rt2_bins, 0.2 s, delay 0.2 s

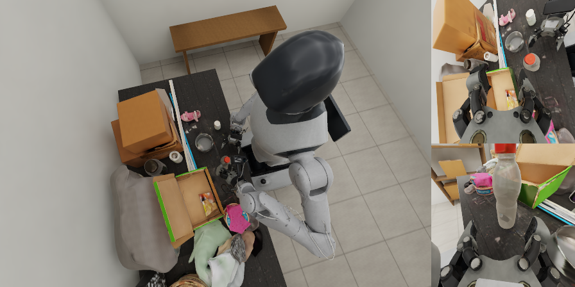R 212 -9 104, 50 86 -9, 87 -50 0, 106. L 293 99 319, 28 -77 -57, -84 9 -53, 61. Camera 366 225 1170, -7 -29 -96, -97 26 0

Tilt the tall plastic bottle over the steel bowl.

0 140 146 113 128 128 128 32 128 128 128 128 128 128 127
